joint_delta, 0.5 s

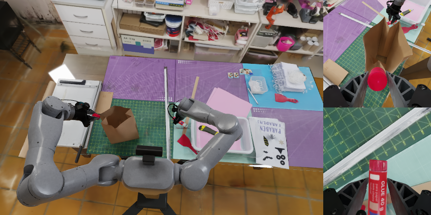R joints 18 -50 -44 -95 85 46 16, 430 -151 74, 8 15 -99, 85 -53 -1, 29. L joints 62 62 -56 -114 -90 10 -71, 268 308 407, 32 -47 -82, -83 -56 0, 29. Camera -150 -45 1337, 47 1 -88, 6 -100 2

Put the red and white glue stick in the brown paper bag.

R674546519404533480606478 L554508374389390556660479
